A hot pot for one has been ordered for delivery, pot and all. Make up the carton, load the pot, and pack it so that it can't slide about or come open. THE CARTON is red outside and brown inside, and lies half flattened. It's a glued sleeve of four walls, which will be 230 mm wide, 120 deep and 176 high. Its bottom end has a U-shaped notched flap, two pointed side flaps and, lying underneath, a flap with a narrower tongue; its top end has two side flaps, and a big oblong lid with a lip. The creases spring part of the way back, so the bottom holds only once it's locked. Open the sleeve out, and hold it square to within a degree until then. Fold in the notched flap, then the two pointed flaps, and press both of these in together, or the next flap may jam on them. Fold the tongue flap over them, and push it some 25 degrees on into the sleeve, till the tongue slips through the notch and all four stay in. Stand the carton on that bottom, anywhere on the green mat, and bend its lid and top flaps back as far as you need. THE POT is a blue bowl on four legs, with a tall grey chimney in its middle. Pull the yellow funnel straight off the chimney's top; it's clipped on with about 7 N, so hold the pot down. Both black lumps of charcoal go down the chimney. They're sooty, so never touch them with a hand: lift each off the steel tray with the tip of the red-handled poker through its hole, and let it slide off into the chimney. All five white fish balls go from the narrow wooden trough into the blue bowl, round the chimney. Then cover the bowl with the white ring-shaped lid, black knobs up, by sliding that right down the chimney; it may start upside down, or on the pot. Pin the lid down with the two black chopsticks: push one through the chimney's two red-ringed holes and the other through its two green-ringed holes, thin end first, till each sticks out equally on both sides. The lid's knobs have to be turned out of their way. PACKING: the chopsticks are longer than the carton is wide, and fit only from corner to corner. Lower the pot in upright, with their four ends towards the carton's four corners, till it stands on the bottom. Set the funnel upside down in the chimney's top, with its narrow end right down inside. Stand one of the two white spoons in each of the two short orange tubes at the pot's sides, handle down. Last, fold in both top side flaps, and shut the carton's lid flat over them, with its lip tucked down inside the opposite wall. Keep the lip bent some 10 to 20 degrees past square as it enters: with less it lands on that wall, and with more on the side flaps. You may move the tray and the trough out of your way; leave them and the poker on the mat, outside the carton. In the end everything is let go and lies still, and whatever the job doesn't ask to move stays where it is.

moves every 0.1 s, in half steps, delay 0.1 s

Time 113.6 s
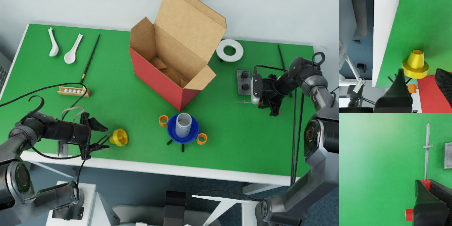C568 R582707337483599501509501600013 L453703304561579509486500599054

R501498504
R499500502
hold
hold
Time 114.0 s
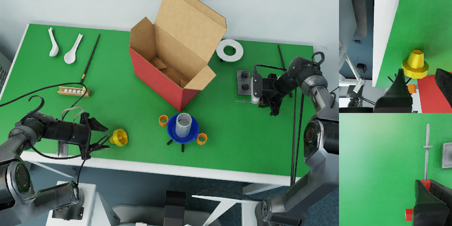C568 R582706337484599502509500600013 L453703304561579509486500599054

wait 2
R517486521502498499490
R535474540505498495490
R543470549507496496490
R551470551505494495490
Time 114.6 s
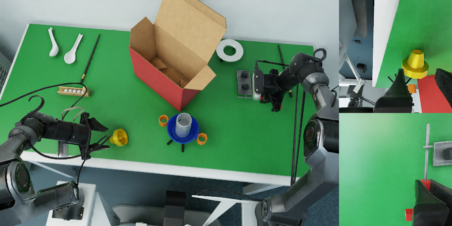C568 R584703342486599505508496600013 L453703304561579509486500599054

R553472549505494495490
R550472544505494495490
R534482528
R529486522501496498490
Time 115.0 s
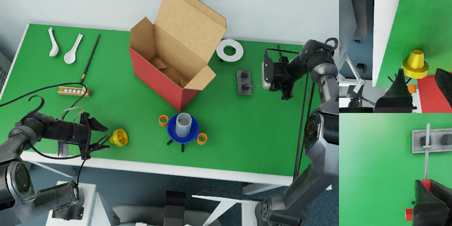C568 R592698350488599510505490599013 L453703304561579509486500599054

R527490522501496498490
R527490522
R526490517501498498490
R521492514501498498490
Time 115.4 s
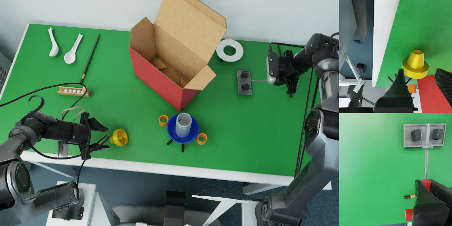C568 R595696354489599512504488599013 L453703304561579509486500599054

R520494511
R520494511499498498490
R520496510
R518496509501498498490
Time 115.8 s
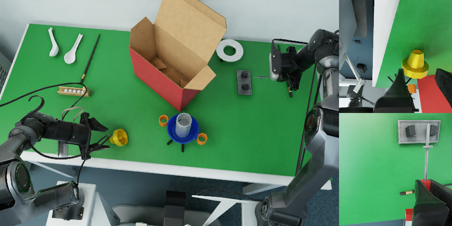C568 R597694357491599513503487599013 L453703304561579509486500599054

R515498506
R512500503
R510500503
R510502501
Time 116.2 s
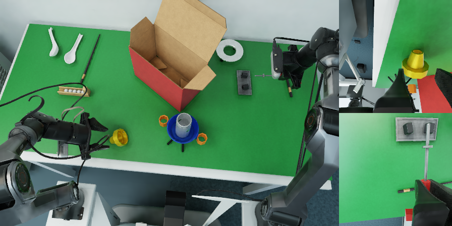C568 R598694358491599514502486599013 L453703304561579509486500599054

R508502500
R508502500
R508502500
R509502498
R509504498
R509504498
R509504498
R509504498
R509504498
R506502500
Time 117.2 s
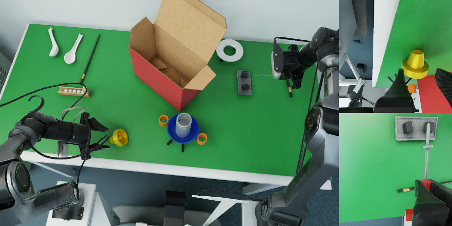C568 R599694358491599514502486599013 L453703304561579509486500599054

hold
hold
hold
hold
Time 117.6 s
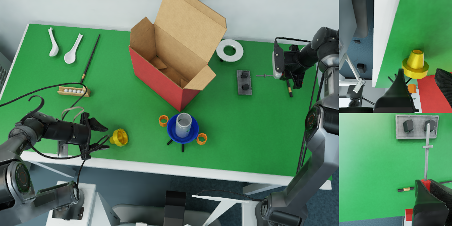C568 R599694358491599513502487599014 L453703304561579509486500599054

R499522502499496498490
R499544504499494496490
R498558506500494494490
R497562505500494494490
R497552505502494494490
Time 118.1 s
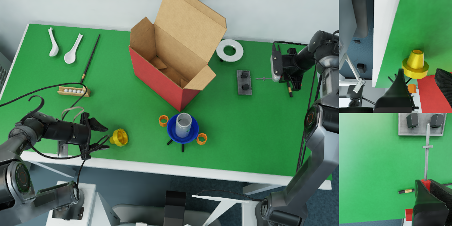C568 R601700358493599512500488599014 L453703304561579509486500599054

R495542505502494494490
R493536504501494496490
R493532502501496496490
R493528502
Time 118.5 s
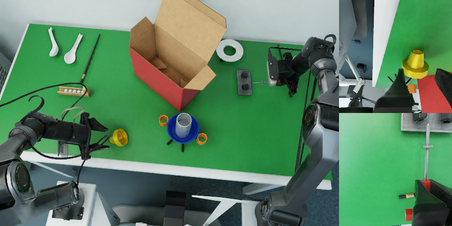C568 R601706358495599512498488599014 L453703304561579509486500599054

R493526502501496498490
R493524502
R492520500
R492518500501496498490
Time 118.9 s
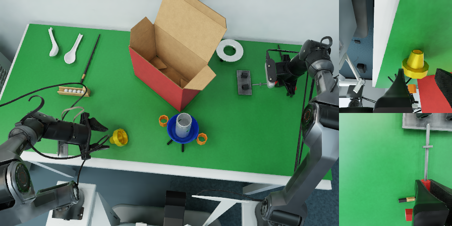C568 R601709358496599512497488599014 L453703304561579509486500599054

R492518500
R492516500
R492512500
R492508500
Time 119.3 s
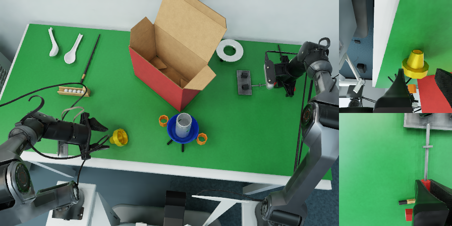C568 R601710358496599512496488599014 L453703304561579509486500599054

R492508500
R492508500
R492508500
R492506500
R492506500
R494506498
R496506499
R496506499
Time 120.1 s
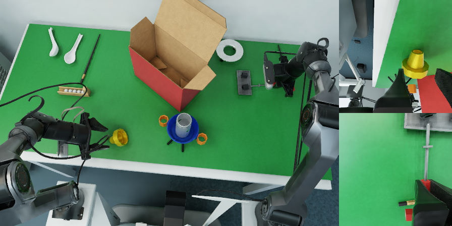C568 R600711359496599512495488599014 L453703304561579509486500599054

R496504499
R496504499
R496504499
R496504499
R496504499
R496504499
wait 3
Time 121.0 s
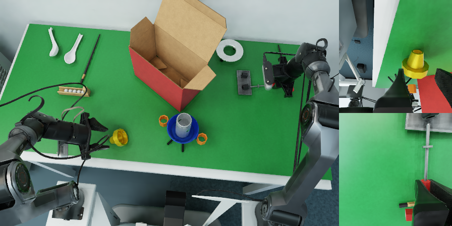C568 R600711358496599512495488599014 L453703304561579509486500599054

hold
R498500501
R493500502498498499490
R491500502
R491500502
R491498504
R489498503
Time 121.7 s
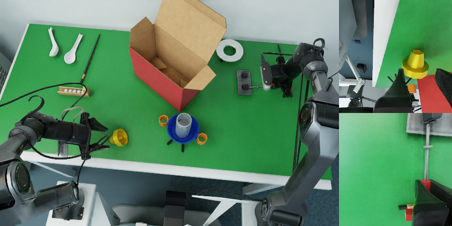C568 R599712358497599512493488599014 L453703304561579509486500599054

R483500502
R479500501
R478502498
R479500501
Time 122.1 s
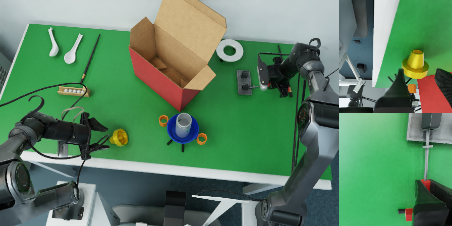C568 R596712358497599511493489599014 L453703304561579509486500599054

R478500498
R476502498
R484502498
R492500498
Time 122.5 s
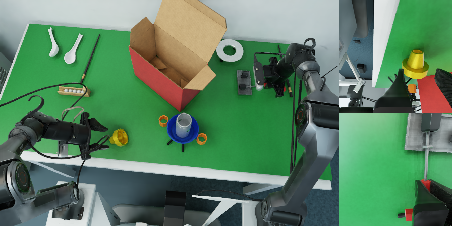C568 R592712359497599512493488599014 L453703304561579509486500599054

R497486497498500506490
R497472495497500510490
R497470497498500524490
R496466499498500539490
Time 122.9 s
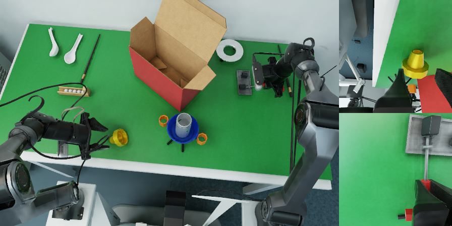C568 R591712358494599510492489599014 L453703304561579509486500599054

R499468502498502547490
R498472501497502549490
R496480501499500535490
R494486500501500521490
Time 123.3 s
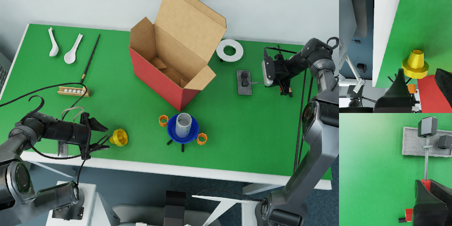C568 R592708358473596509496489599014 L453703304561579509486500599054

R495490503499500510490
R497490503
R498490501
R498490501
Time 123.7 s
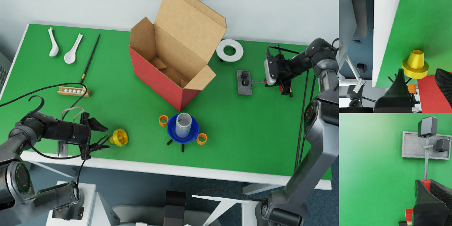C568 R591707358469595509495489599014 L453703304561579509486500599054

R499490502
R499490502
R499490502
R499490502
R499490502
R499492502
R499496502
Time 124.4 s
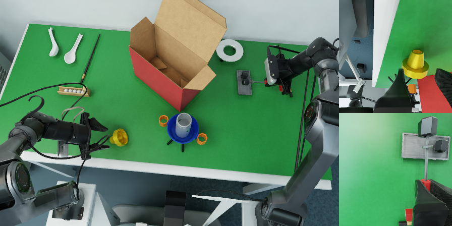C568 R591707358467594509496489599014 L453703304561579509486500599054

hold
hold
hold
hold
R477492486509508496490 L494496507504508509489
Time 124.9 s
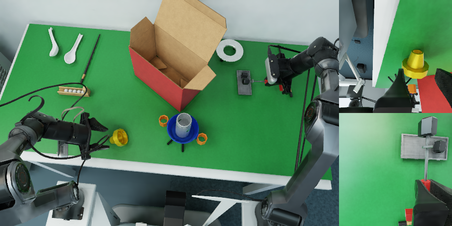C568 R591706358467594509496489599014 L453703304561579509486500599054

R454482471517516492490 L486492513508516517489
R445478467519518491490 L483490518511518520494
R436472467525518490490 L480488522515520523500
R436470460529518493490 L481486524517522523500
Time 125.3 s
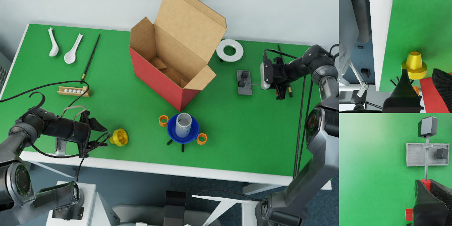C568 R585704353471594517503483599014 L451702305556582506493497600043

R442472460529516493490 L481486526517520523500
R445468458530514496490 L480488530519520524500
R446464455532512496490 L480490530520520526500
R448462453532510496490 L480490530521520524500
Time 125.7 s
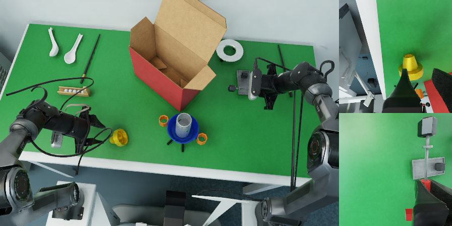C568 R575699346476591532509469595014 L449701307548588505506491599043

R449460451532508496490 L481488532521520524500
R451456452532506496490 L483488533521520524500
R451456450532504498490 L483488535521520524500
R449454451532500498490 L483490535521520524500
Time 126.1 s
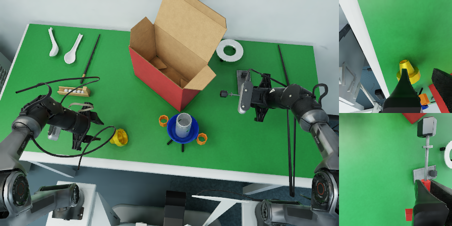C568 R567692337478585548512454588014 L446701310538592506520485597043

R449454451530496496490 L483488535521520524500
R450456454530494496490 L482488537521520524500
R445460457532490496490 L483488539522522525500
R438462461534486497490 L483488541524524525500
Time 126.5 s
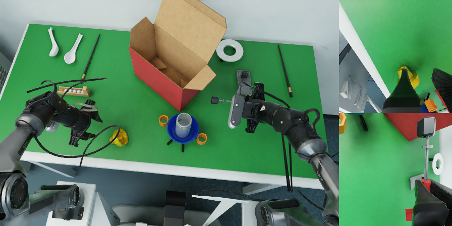C568 R557685328477577559510441580014 L444701312528596508534482592043

R444470471530486498490 L486488538523520523500
R438472475531480500490 L485488540522522525500
R429474479532474502490 L484488543526524528500
R444478485526478503490 L488486538522520520500
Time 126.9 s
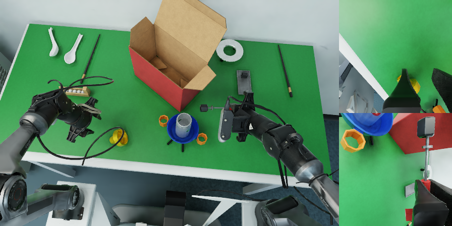C568 R547681323473569567502430572014 L442701316517598513548480586043

R438480484526474505490 L487486540523520521500
R427480479525470507490 L487486542525524523500
R439484482521474508490 L490486539522520518500
R462486488515484506490 L489486541523524521500
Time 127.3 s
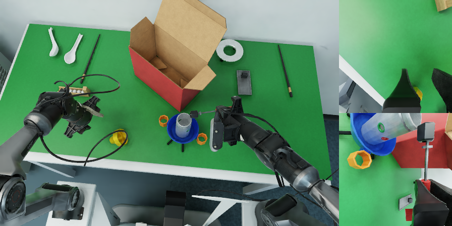C568 R538679320462560570494423563014 L439701319507598520560480577043

R481490495510492503490 L489488543525526523500
R488492497508494502490 L485488548528532526500
R491494496506496502490 L483490547528534528500
R491494496506496502490 L485492548528536528500
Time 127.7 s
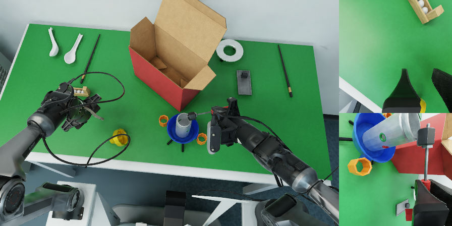C568 R536678319459558571493421561014 L437700325498595530573481565043

R491494496506496502490 L486492546526536528500
R491494496506496502490 L488494546526538526500
R491494496506496502490 L488494546527538524500
R491496496506496502490 L490494547527540522500
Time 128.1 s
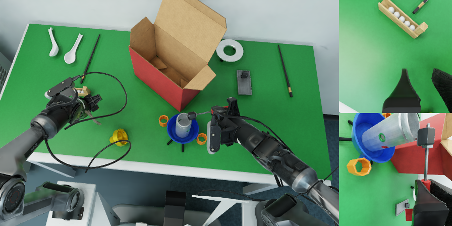C568 R536678320460558571493421561014 L433700330491590542587487548043

R491496496506494502490 L488494546528542520500
R491496496506494502490 L488494546528544518500
R489496493503494503490 L488494546527544515500
R489496493503494503490 L495492534520532510500
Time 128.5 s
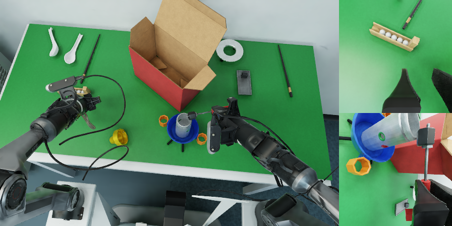C568 R536678320460558571493421560014 L430701335491584553595492529043

R489496495503494503490 L498490531518530509500
R491494496503494503490 L497492528516528508500
R491494496503494503490 L497492528516528508500
R491494496505496503490 L500492523513524506500
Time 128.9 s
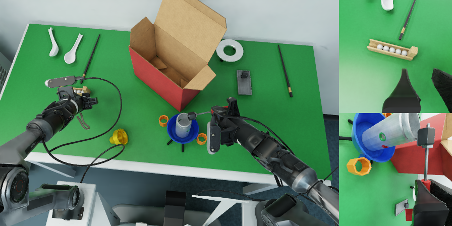C568 R535678320460558571492421560014 L427701340495578562599496512043

R491494496505496503490 L503492521514524504500
R491494496505496503490 L501494521515524504500
R491494496505496503490 L500494523515526506500
R491494496506496502490 L501492521515526506500
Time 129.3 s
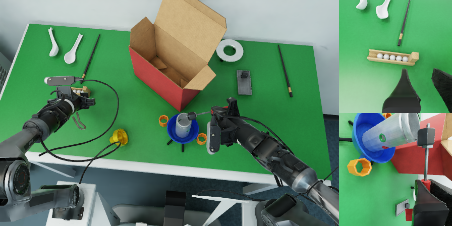C568 R535678319459558571493421561014 L426701343500575566600500500043

R491494496506494502490 L504492516512516501500
R491494496506494502490 L508492510508510500500
R491494496504494501490 L508492508506506500500
R491494496503494503490 L508492508505504497500
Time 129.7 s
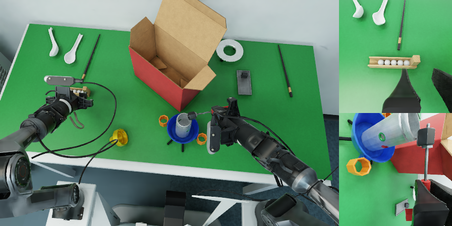C568 R536678320460558571493421560014 L425702344503573569600503492043

R491494496503494503490 L508492508505502495500
R491494496503494503490 L508490508505502495500
R491494496503496503490 L509490506505502497500
R491494496505496503490 L509492506
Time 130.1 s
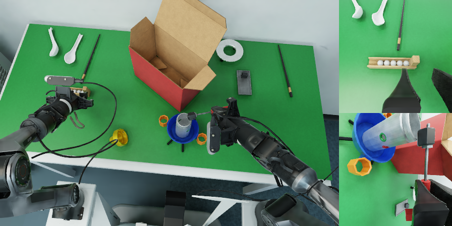C568 R535678319459558571492421560014 L425702344504572569600503492043

R493494496505496503490 L509490506
R493494496505496503490 L507490506
R491494496505496503490 L507492506
R491494496506494502490 L507492506
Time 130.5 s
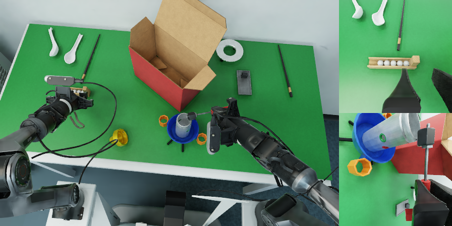C568 R535678319459558571493421561014 L425702344504572569600503492043

R491494496506494502490 L507492506
R491494496506494502490 L507492506
R491494496505496503490 L507492506
R491494496503496503490 L507492506
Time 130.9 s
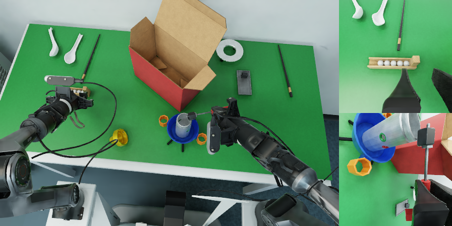C568 R535678319459558571493421560014 L425702344503572569600503492043

R491494496503496503490 L507492506
R491494496506494502490 L507492506
R491494496506494502490 L507492506
R491494496506494502490 L507492506
